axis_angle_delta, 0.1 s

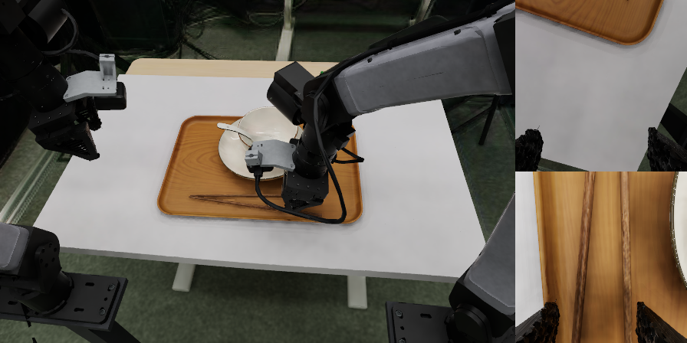R 202 -57 35, -1 25 -97, 100 1 -1, 50. L 204 268 158, 6 -19 -98, -94 -34 0, 70. Camera -167 -67 560, 62 12 -78, 11 -99 -6

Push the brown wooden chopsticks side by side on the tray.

right position: 0.1 0.0 -0.3; rotation: -0.42 0.90 0.11 0.2; gripper: 5.0
left position: 0.0 0.0 0.0; gripper: 7.0
